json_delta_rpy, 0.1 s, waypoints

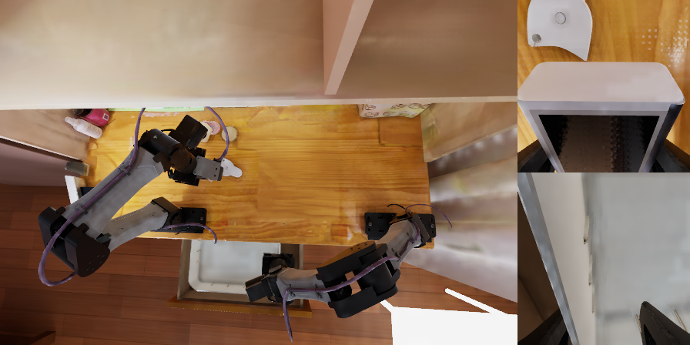R -126 23 102, 20 12 -97, 2 99 12, 44. L 148 266 284, -1 3 -100, -99 15 2, 57. Camera 6 -8 1037, 18 11 -98, 3 -99 -10

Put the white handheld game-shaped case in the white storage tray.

{"right": {"position": {"x": -12.8, "y": -21.0, "z": 50.0}, "rotation": {"roll": -3.4, "pitch": -1.1, "yaw": 0.0}}, "left": {"position": {"x": -52.4, "y": -13.2, "z": -5.6}, "rotation": {"roll": 4.1, "pitch": 1.1, "yaw": 9.4}, "grip": 0.18}}
